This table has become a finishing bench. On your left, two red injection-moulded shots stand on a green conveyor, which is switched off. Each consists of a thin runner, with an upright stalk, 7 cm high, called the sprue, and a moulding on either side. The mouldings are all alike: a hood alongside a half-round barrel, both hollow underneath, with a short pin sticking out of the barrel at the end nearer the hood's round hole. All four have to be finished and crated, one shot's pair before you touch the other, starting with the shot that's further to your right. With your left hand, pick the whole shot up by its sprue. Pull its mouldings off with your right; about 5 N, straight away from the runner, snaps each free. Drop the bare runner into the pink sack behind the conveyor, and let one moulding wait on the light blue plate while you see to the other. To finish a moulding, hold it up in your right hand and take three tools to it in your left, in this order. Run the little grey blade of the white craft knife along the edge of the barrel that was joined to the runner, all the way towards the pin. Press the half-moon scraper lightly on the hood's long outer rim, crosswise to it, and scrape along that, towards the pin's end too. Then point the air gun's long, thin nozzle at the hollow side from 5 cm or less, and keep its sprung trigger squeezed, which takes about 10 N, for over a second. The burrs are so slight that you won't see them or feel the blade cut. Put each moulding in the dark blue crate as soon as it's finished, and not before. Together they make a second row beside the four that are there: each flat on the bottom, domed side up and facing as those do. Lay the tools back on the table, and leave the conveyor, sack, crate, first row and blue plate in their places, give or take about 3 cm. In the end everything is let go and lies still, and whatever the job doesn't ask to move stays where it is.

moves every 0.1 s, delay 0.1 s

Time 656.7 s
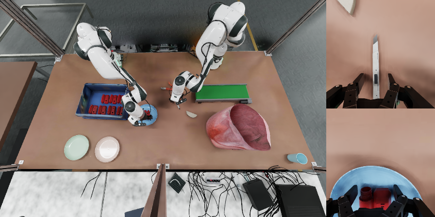C570 R458762317511599502401511495080e392634401 L525762362500600500410500457054e586615422

R498498502
R499497502
R499497502
R499497502
R499497501
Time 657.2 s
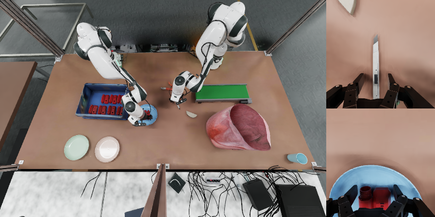C570 R457762317511599502401511495080e392634401 L525762362500600500410500457054e586615422

R499498502
R499499502
R499500502
R499501502
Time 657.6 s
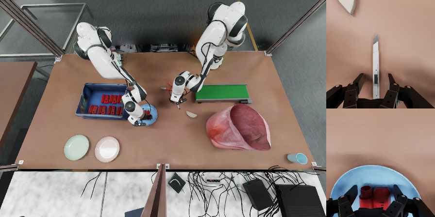C570 R457761317511599502401511495080e392633401 L525762362500600500410500457054e586615422

R499501502
R499501502
hold
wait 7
R501500499499500500460 L500500500500500500460
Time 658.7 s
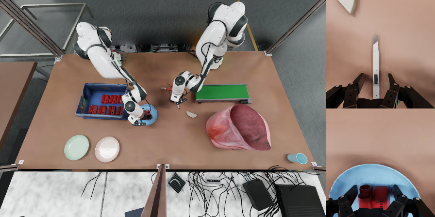C570 R457761318510599502401511495080e392633401 L525762362500600500410500457054e586615422

R501500499499500500460 L500500500500500500460
R501500499499500500460 L500500500500500500460
R501501500499500500460 L500500500500500500462
R500501500500501500460 L500500500500500500477
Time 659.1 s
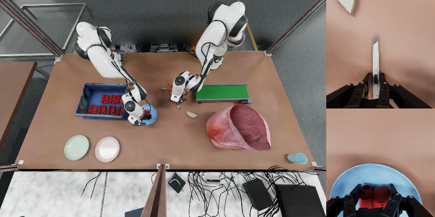C570 R457761318510599502401511495064e392633401 L525762362500600500410500457015e586615422

R501501499500501500460 L500500500500500500486
L500500500500500500486
L500500500500500500486
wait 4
R501498499 L500498500
R501495499 L500495500
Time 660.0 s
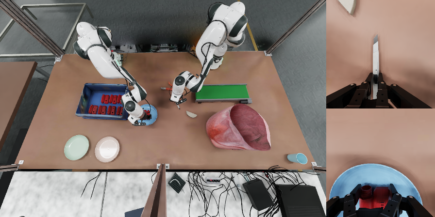C570 R457761318510599502401510495064e392633401 L525762362500600500410500457014e586615422

R502484501500498499490 L499485501500504500490
R503472503501496497490 L499474502500509500490
R507453511502490493490 L496456504500519500490
R510438522505484490490 L496441507501529500490
